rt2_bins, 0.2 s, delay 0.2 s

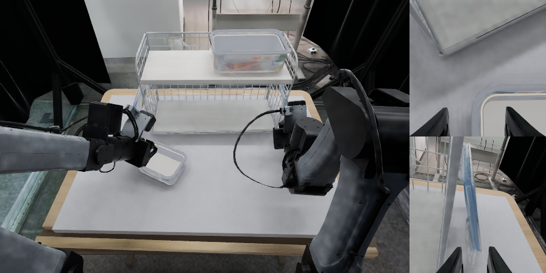R 428 -271 67, 96 -15 -22, -10 -97 24, 22. L 347 140 41, 63 -30 -72, -44 -90 -1, 46. Camera -72 -27 565, 66 1 -75, 1 -100 0

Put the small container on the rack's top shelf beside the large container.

0 121 129 131 128 128 128 198 127 128 127 128 128 128 138
